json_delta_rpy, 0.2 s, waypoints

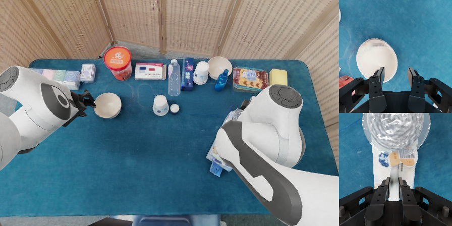R 435 -192 146, -8 2 -100, -34 -94 1, 14. L 496 373 117, 18 -18 -97, -71 66 -25, 42. Camera 243 21 854, 36 4 -93, 13 -99 1

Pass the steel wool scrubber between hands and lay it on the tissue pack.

{"right": {"position": {"x": -0.9, "y": 1.0, "z": -26.0}, "rotation": {"roll": 0.0, "pitch": 0.2, "yaw": 0.0}, "grip": 0.00}, "left": {"position": {"x": 6.7, "y": -4.4, "z": -32.0}, "rotation": {"roll": 0.5, "pitch": 0.0, "yaw": -0.4}}}
